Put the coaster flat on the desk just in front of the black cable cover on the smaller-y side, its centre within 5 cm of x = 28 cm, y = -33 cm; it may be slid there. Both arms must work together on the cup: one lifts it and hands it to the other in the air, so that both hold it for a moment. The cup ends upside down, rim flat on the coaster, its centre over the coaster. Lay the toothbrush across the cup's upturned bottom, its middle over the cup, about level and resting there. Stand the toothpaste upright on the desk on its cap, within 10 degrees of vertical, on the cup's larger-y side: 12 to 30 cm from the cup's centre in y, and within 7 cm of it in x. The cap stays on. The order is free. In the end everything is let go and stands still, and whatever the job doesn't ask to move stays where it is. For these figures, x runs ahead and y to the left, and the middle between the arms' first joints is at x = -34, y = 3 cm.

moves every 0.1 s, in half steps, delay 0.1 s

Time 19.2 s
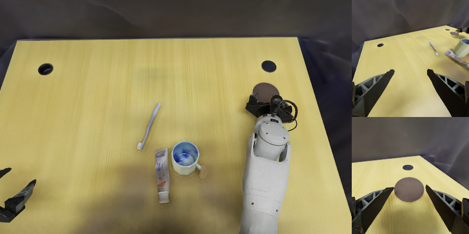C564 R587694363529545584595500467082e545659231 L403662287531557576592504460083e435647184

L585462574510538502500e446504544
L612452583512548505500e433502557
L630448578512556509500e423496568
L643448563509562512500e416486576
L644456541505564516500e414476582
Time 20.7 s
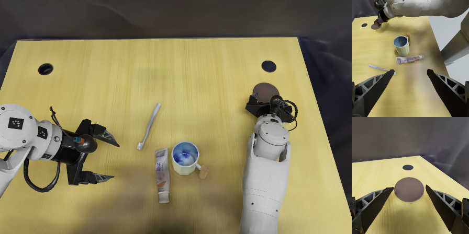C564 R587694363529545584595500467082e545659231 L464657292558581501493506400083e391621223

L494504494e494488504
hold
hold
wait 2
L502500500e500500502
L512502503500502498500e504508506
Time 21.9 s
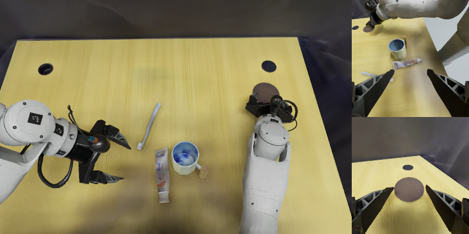C564 R587694363529545584595500467082e545659231 L472659293561579494486504401083e393623231

L600496513503520486500e541534568
L612492509505524488500e546528580
L620488504506530490500e552518591
L620490496508534496500e557506599
L619492488512538501500e563494603
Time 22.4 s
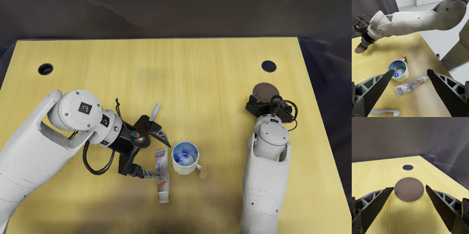C564 R587694363529545584595500467082e545659231 L501659293565573481463508407083e405629251

L613494481516540507500e567480603
L601502477517542513500e571464603
L585510476519542517500e571450599
L567518481523540523500e572438589
L549526486525536527500e572430579
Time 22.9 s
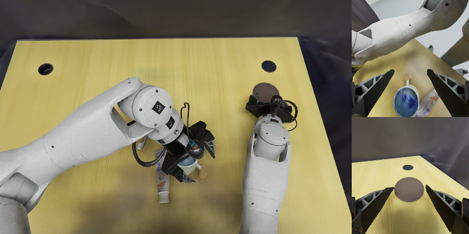C564 R587694363529545584595500467082e545659231 L522662288549582471435513425083e420622272

L530530495527534529500e569424569
L512534507529530531500e563422557
L497534518529526531500e560424545
L489530526527522529500e552428534
L483524531525518525500e545436526
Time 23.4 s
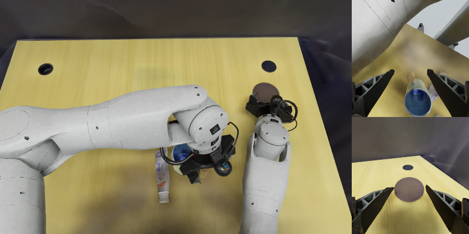C564 R587694363529545584595500467082e545659231 L526670288519596481415506447083e436605287

L483516531521514521500e537448518
L485510525515510517500e530460511
L491504516510506510500e520476507
L498502508504504504500e508490502
hold
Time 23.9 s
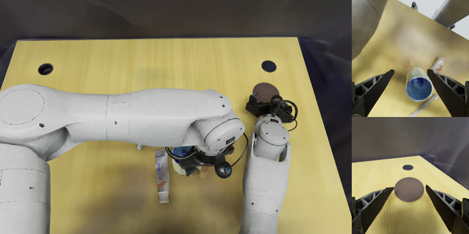C564 R587694363529545584595500467082e545659231 L522674293503600493410500455083e443595291

hold
hold
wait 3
L500524500e502512498
L502570496e506536496
L500586490e508544494
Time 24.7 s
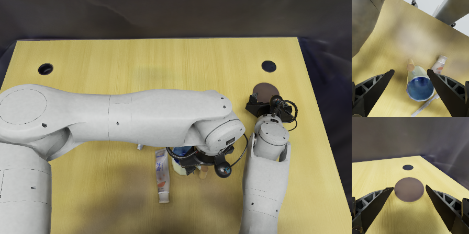C564 R587694363529545584595500467082e545659231 L523677294503600494410500456083e443596291

L499552486e504528496
L500516494
L502502498
hold
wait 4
L500500498500500500460
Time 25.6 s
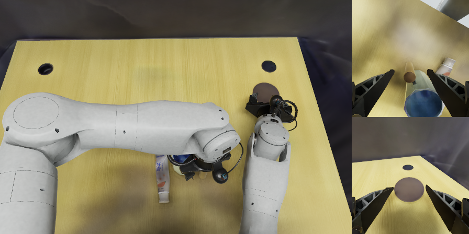C564 R587694363529545584595500467082e545659231 L522686293503600493410500456083e444601290

L500500500500500500460
L500500500500500500460
L500500500500500500460
L500500500500500500462
L500500500500500500478
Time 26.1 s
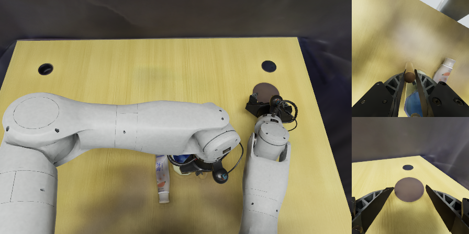C564 R587694363529545584595500467082e545659231 L523686293503600493410500456023e444601290

L500500500500500500478
L500500500500500500478
L500488500
L500476500
L500468502
L498466504e500456506
